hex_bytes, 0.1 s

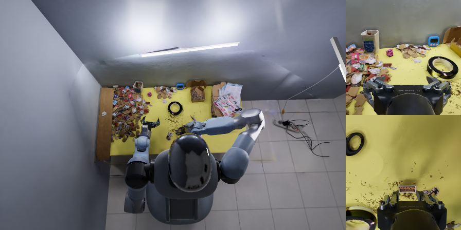R 40 1382 348, -43 89 17, -53 -10 -84, 44. L -163 1297 446, 12 55 82, 99 -1 -15, 103. Camera 1408, 0 94 33, 100 0 0

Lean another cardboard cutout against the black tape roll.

7FE80C7EC7A87BE863ADE800800800800800800000
